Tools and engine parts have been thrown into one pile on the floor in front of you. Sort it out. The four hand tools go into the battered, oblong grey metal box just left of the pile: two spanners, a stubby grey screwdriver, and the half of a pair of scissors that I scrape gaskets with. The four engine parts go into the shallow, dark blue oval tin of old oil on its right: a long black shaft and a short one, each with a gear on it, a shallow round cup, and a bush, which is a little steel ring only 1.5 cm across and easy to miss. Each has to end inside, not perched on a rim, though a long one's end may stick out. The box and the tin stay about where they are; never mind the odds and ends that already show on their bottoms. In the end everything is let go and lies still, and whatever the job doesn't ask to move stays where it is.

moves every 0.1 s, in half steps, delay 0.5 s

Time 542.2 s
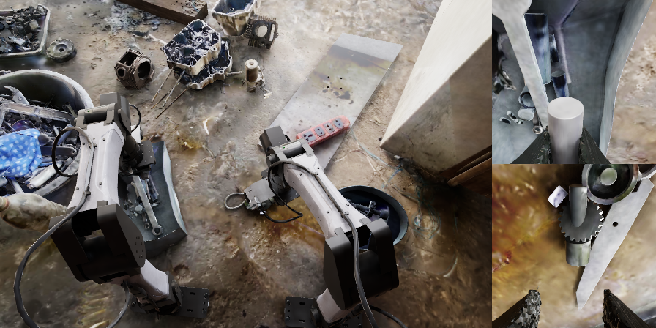C566 R527697308501600498450502587042 L436682319500600498594500533017

hold
hold
hold
hold
R500508504 L500510500
R500518504 L500518500
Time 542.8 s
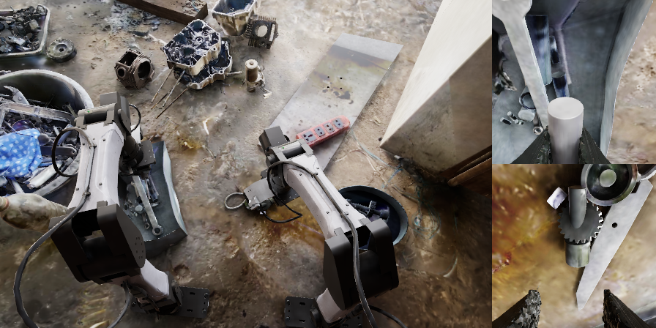C566 R527697308501600498451502587042 L436682319500600499594500533017

R503542505 L500544500
R506564504499498498500 L499564503
R505572502 L499576507
R504568505 L495580513
R503554507 L494570521507500501490
R503546507 L495566518
R504538505 L497556517
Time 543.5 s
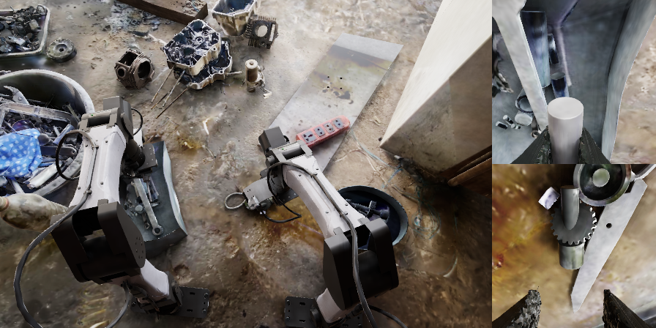C566 R527700309500600500451500587042 L436688317501600497594501533017

R505536502 L498552514
R506528499 L499542512
R505524497 L499536507
R506520495 L499528503496502500514
R508518494 L500524500495502498512
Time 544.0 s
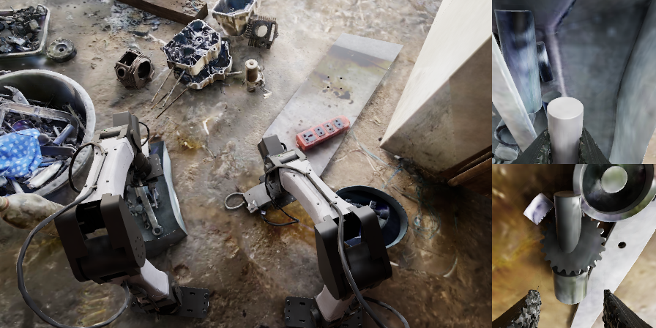C566 R526710309500600500451500587042 L436699317500600500594500533017

R509516491495496498500 L502522499495502498510
R509516491495496498500 L501522497495500498500
R509516491495496498500 L501522497493500499500
R509516491495496498500 L502522495492500497500
R508516489495496498500 L503522496492500497500
